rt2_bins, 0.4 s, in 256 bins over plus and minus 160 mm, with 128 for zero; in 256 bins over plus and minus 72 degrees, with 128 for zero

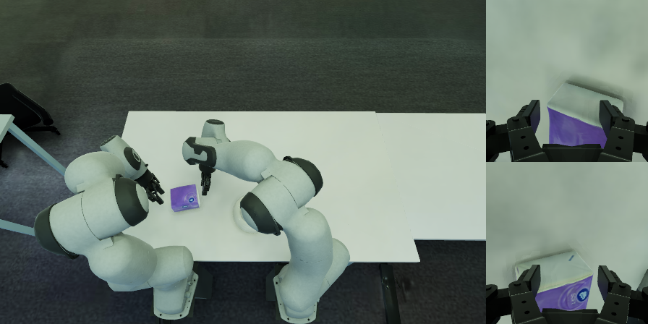R 360 154 93, -47 20 -86, -88 -22 43, 56. L 314 340 95, -32 -40 -86, 88 22 -43, 56. Camera -88 -39 1172, 48 2 -88, 3 -100 0

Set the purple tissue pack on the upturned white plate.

0 127 133 99 128 128 128 88 129 123 99 128 128 128 87
